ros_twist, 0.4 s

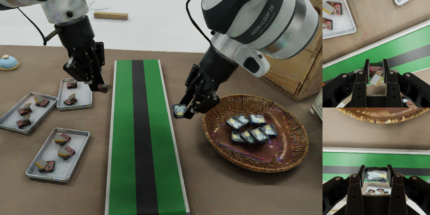R 467 -97 114, -5 42 -91, -99 -14 0, 42. L 522 131 141, -9 -23 -97, 94 -35 0, 25. Camera 6 -17 516, 75 -3 -66, -1 -100 3

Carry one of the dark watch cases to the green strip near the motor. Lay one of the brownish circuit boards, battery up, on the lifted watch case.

right_twist: {linear: {x: -0.021, y: 0.093, z: 0.001}, angular: {x: 0.00, y: 0.01, z: -0.06}}
right_gripper: {position: 0.001}
left_twist: {linear: {x: -0.098, y: -0.080, z: 0.003}, angular: {x: 0.01, y: 0.00, z: 0.35}}
left_gripper: {position: 0.000}
